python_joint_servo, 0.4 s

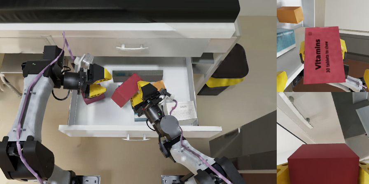R joints 31 81 21 67 -3 109, 331 -25 227, 83 55 12, -8 33 -94, 67. L joints 2 100 90 -75 71 -7, 332 84 268, 5 -94 -33, 6 -32 94, 94. Camera 48 -24 920, 36 -1 -93, 0 -100 1
right.servo_j([0.541, 1.414, 0.362, 1.177, -0.047, 1.897])
right.gripper.move(0.067)
left.servo_j([0.034, 1.751, 1.573, -1.316, 1.235, -0.130])
left.gripper.move(0.094)

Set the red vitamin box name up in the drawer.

right.servo_j([0.541, 1.414, 0.362, 1.173, -0.047, 1.897])
right.gripper.move(0.026)
left.servo_j([-0.069, 1.658, 1.396, -0.917, 1.199, -0.474])
